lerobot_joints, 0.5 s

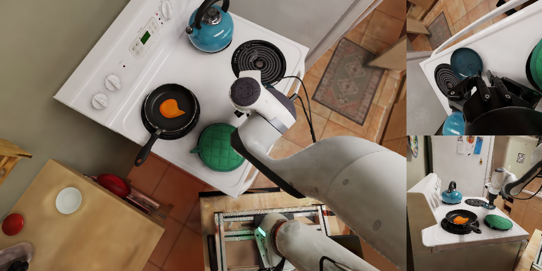R joints -39 -6 55 -142 -32 146 4, 501 85 42, 26 -30 -92, -54 74 -39, 23. Camera 225 300 749, 22 -2 -97, -6 -100 1
{"j1.pos": -39.0, "j2.pos": -6.0, "j3.pos": 54.9, "j4.pos": -142.0, "j5.pos": -31.6, "j6.pos": 146.2, "j7.pos": 4.3, "grip.pos": 26}

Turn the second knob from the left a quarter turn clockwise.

{"j1.pos": -26.0, "j2.pos": -16.1, "j3.pos": 47.6, "j4.pos": -146.3, "j5.pos": -11.8, "j6.pos": 153.8, "j7.pos": -7.2, "grip.pos": 45}
